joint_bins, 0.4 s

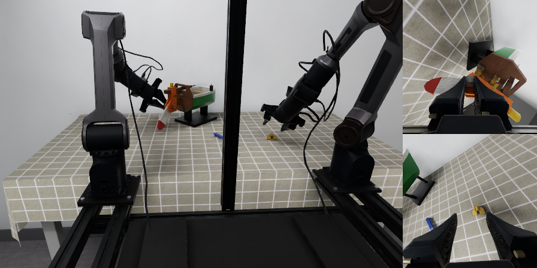R joints 36 81 -16 63 -25 -10, 268 -198 70, 72 7 -69, -23 -91 -34, 58. L joints 8 114 -72 -65 56 5, 430 190 102, 30 -69 -66, 56 -44 70, 15. Camera -560 126 375, 92 -8 -37, -8 -100 0

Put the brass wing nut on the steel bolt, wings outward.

157 154 125 152 95 116 148 128 128 128 128 128 128 0
